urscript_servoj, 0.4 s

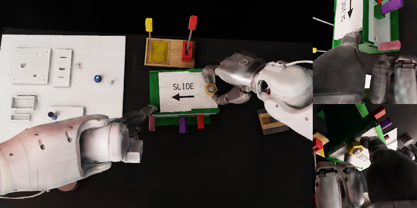R joints 111 -41 -39 93 -74 -1 -1, 482 -92 160, -10 27 -96, -95 -32 0, 33, tips -45 -77 199, -40 -115 197, -20 -78 101, 0 -78 92, 18 -85 81. L joints 115 -41 -47 111 53 -41 -12, 419 69 121, 32 -83 -46, -17 42 -89, 58, tips -56 66 198, -53 134 198, -20 76 99, 0 77 93, 18 84 83. Camera 248 51 965, 24 0 -97, 0 -100 0
servoj([1.9440, -0.7105, -0.6838, 1.6170, -1.2878, -0.0242, -0.0234]) # right
rq_move(165) # right
set_thumb([-0.045, -0.077, 0.199]) # right
set_index([-0.040, -0.115, 0.197]) # right
set_middle([-0.020, -0.078, 0.101]) # right
set_ring([0.000, -0.078, 0.092]) # right
set_little([0.018, -0.085, 0.081]) # right
servoj([2.0121, -0.7138, -0.8283, 1.9430, 0.9209, -0.7100, -0.2072]) # left
rq_move(98) # left
set_thumb([-0.056, 0.066, 0.198]) # left
set_index([-0.053, 0.134, 0.198]) # left
set_middle([-0.020, 0.076, 0.099]) # left
set_ring([0.000, 0.077, 0.093]) # left
set_little([0.018, 0.084, 0.083]) # left

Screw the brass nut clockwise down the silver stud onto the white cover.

servoj([1.8946, -0.5579, -0.6983, 1.2726, -1.4799, -0.0544, 0.5887]) # right
rq_move(159) # right
rq_move(93) # left
set_thumb([-0.055, 0.067, 0.198]) # left
